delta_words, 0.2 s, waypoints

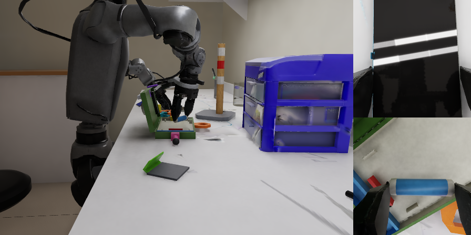R 12 159 762, -19 97 13, 60 2 80, 55. L -32 197 1114, 59 81 -5, -8 0 -100, 73. Camera 208, 0 21 98, 100 0 0

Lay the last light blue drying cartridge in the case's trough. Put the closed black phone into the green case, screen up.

R left 6 up 3 near 23 cw 19 tipright 1 close 41 L tipleft 1 close 41
